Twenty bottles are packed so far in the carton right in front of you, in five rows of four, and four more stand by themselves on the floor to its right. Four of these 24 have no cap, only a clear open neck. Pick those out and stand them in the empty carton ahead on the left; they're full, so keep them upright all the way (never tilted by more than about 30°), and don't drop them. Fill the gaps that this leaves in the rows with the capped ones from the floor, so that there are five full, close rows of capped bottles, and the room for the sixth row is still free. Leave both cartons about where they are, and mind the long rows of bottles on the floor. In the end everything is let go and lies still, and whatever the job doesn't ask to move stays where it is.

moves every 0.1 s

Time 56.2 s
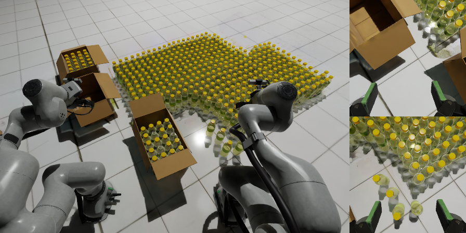C554 R595680395503587549600498497091e577639245 L377683402502588548600499497091e388638252

R497507500499499500465 L507503499500500500460
R493513501498498500465 L514505498500500500460
R486527501493492498467 L531511495497502501460
R480537503488485497477 L547516492495503501470
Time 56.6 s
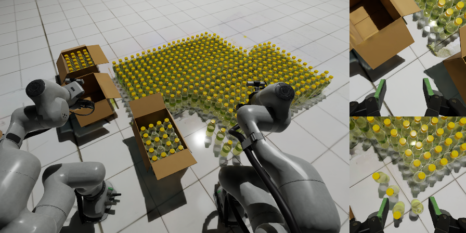C554 R594685394502589546600498500065e578638246 L380684402501588547600501496061e388638253

R475545504484480497487 L565522489492506501480
R474549504481478496500 L576527486489507501491
R474550504480477496500 L582529484486508502500
R476550504479476496500 L584531484485509502500
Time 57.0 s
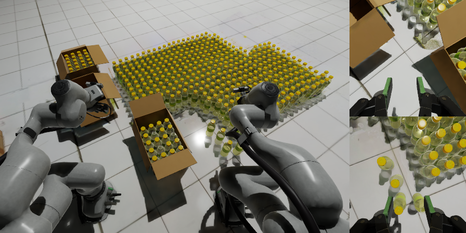C554 R585699394498595531598495520056e582631254 L400692399502592539599502488046e385635255

R478549505479476496500 L584530484484509503500
R479547505479476496500 L585528486484509503500
R484544506480477496500 L585527486483509503500
R488543506480478496500 L586527487483509503500
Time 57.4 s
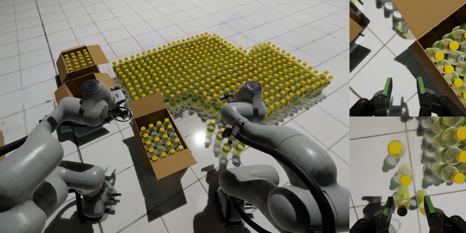C554 R578715393497599512590497543056e586621268 L424701396503597526597503478046e384627266

R494537507485483496500 L585528487483509503500
R498532507489488497500 L585529487483508503500
R501523507494493498500 L579530488483508503500
R502516508497495499500 L574530489484507503500
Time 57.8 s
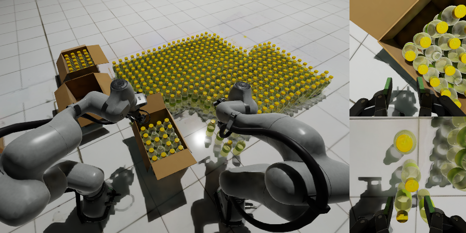C554 R576725393500600499585501552056e586616281 L446710393501599513595503468046e388618283

R503508508500497499500 L563529490486506502500
R503502509 L556528491488504501500
R503498509 L544526493491502501500
R502497508502498500500 L536524495494501500500
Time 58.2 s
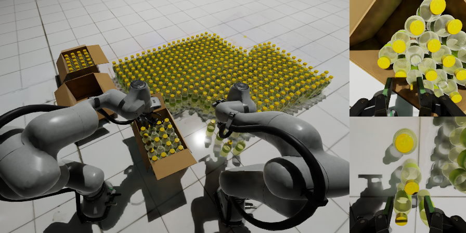C554 R576727393500600498585501553056e585615284 L460719391500600501593501463046e393613298

R502497508502498500500 L525519498
R502497508502498500500 L517515500
R502497508 L511508501
R502497508 L508503501
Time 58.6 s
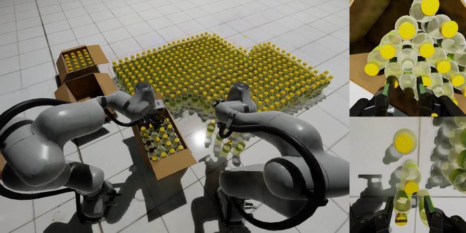C554 R576727393500600498585501553056e585615284 L464724390500600498593499463046e395613305

R502497507 L506500502
R502498506 L506498502
R501499504 L505498501
R501500503 L504499501
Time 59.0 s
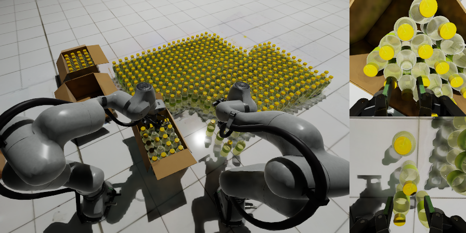C554 R576726394500600499584501554056e586615284 L465724391500600499593499463046e395613305

R501500503 L503499501
R501500502 L503500501
L503500501
L503500501
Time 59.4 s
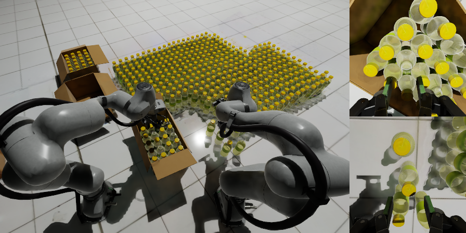C554 R576727395500600500584500554056e586615285 L465724391500600499593499463046e395613305

L503500500
L503499500
L502499500
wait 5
R500505500 L502507500
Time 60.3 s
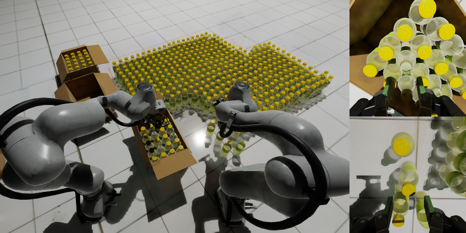C554 R577727395500600500584500554056e586615285 L465724391500600500593500463046e396613305

R501511500 L503514500
R501518500 L502522500
R500523498 L500527499
R500523497 L498526499
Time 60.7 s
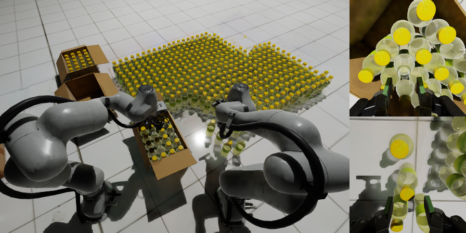C554 R577730396500600500584500554056e586614287 L467729391500600500593500463046e396613308

R499521496 L497524499
R500518496 L496519499
R500515496 L496516499
R500513496 L496514499
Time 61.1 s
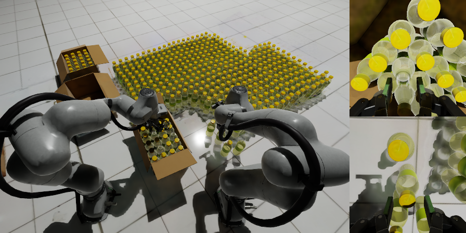C554 R577734396500600500584500554056e585614291 L467734391500600499593499463046e398613312

R499512496 L496513499
R499512496 L495513499
R499512496 L495513499
R500510496 L495510499
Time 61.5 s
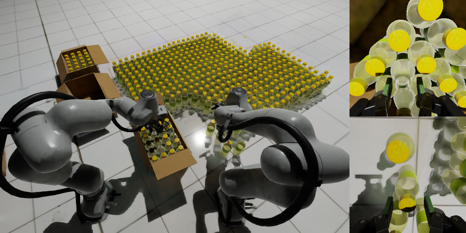C554 R577737396500600500584500554056e585613292 L467737391500600499593499463046e398613314

R500508496 L495507500
R500506496 L495505500
R500504495 L495503500
R499503495 L494503500
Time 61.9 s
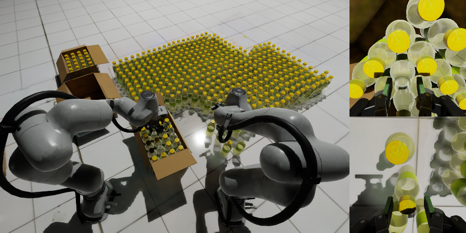C554 R577738396500600499584500554056e585613293 L467737391500600499593499463046e398613315

R499503495 L494502500
R499503495 L494502500
R499503495 L494502500
R500503495 L494502500
R500503496 L494502500
R500501497 L495502500
R500500498 L495501500
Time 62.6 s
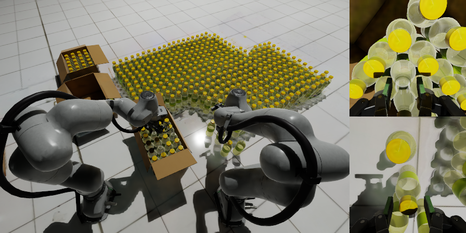C554 R577739395500600499584500555056e585613293 L467738391500600499593499463046e398613315

R500500498 L496500501
R500500498 L497499501
R500500498 L498499501
R500500498 L498499501
R500500498 L498499500
R500499498 L498499500
L497499500
R500498499 L497499501
R500498499 L497499501
R500498499 L498498501
R500498499501500500460 L498498501501500500460
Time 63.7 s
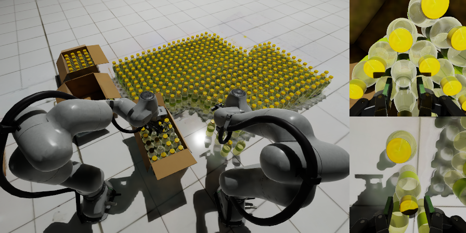C554 R577739395500600500584500555055e585613293 L467739391500600499593499463044e398613315

R500499499501500500460 L498498501501500500460
R500499499501500500460 L498498501501500500460
R501500499500500500460 L497499500501500500469
R501500499500501500466 L497499500501500500476
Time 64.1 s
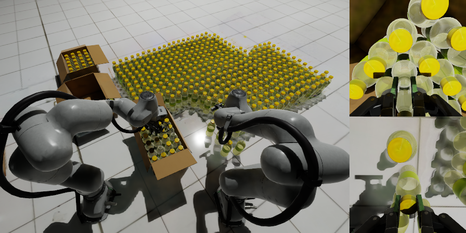C554 R576739395500600500584500555030e585613292 L467738391500600499593499463025e398613315

R501500500500500500470 L497499500501500500475
R501500500500500500470 L497499500501500500475
R501500500500500500470 L497499500
L498499501
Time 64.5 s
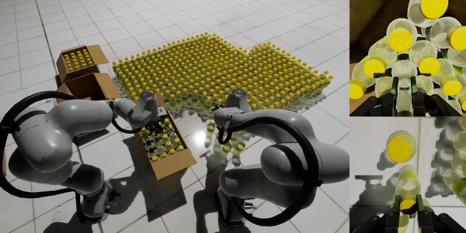C554 R577739395500600500584500554030e585613292 L467738391500600500593500463025e398613314

L498499501
L498499501
L498499501
R500494500 L498492501
R500488500 L498485501
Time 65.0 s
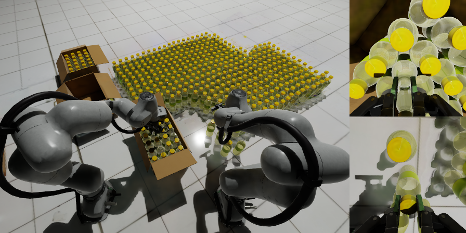C554 R577739395500600500584500554030e585613292 L466738391500600500593500463025e398613313

R500476500 L499471500
R500465499 L500457500
R501447499 L501441499
R501433500 L502429499
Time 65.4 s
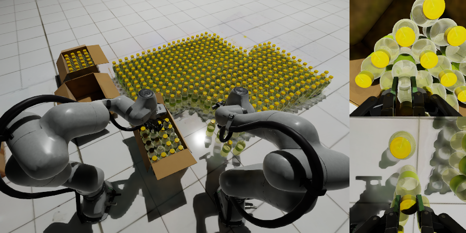C554 R577732395499600501584500554030e586614287 L465730391499600502593501464025e397613308

R500422501 L502422499
R499417500 L503420498498502499490
R498418499 L503418497497502499490
R497421499 L504417496496503498490
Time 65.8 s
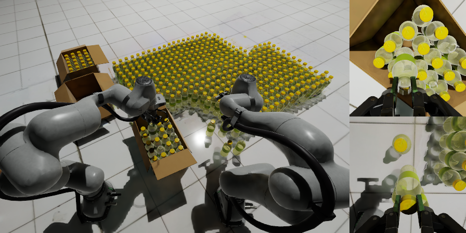C554 R578711395499600502584499554030e588617278 L465710392498600503594503466025e394613299

R496431499 L504424496496503498490
R495440499 L505431496496503498490
R494454500 L506447496496503498490
R493464500497500500490 L506459496496504498490
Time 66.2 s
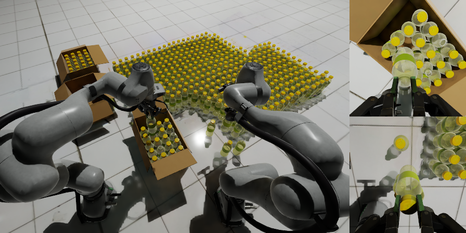C554 R579696395500600503584498554030e588619274 L465693392498600504594503466025e392614295

R492475500497500500490 L505473497495504498490
R491482500497500500490 L504482498495503498490
R491487500497500500490 L503487498495503498490
R491489500497500500490 L503489498495503498490
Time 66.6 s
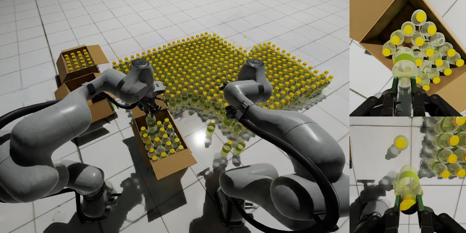C554 R579694395500600503584498554030e588619274 L465690391498600504594503466025e392614295

R491489500497500501490 L504489498496503498490
R491489500 L504489498496503498490
R492490501 L505489498496503498490
R492492501 L505489498496503498490
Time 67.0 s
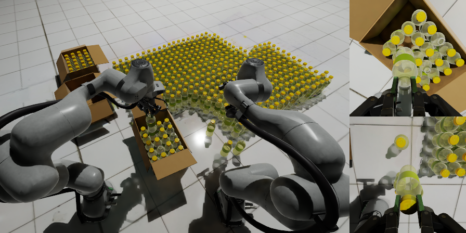C554 R579693395501600502584498554030e588619274 L465690391498600504594503466025e392614295

R492493501 L505489498496503498490
R493495502 L505489498496503498490
R495497502 L505489498496503498490
R498499502 L505490499496503498490
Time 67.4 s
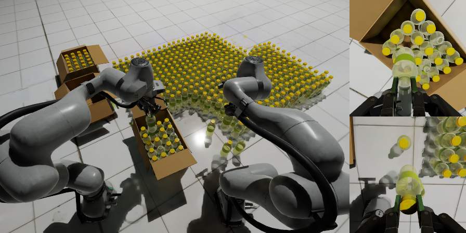C554 R577691395500600501584500555030e588618275 L465689391499600502594502465025e392614295

L504493499497503499490
L504498499498502499490
L504501498
L504501498
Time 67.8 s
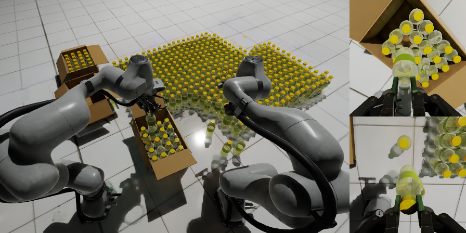C554 R577691395500600500584500555030e587618275 L465687391500600501593501463025e392614296

L503501498
L503501498
L503501498
L503501498
L503501498
L503501499
L502501499
hold
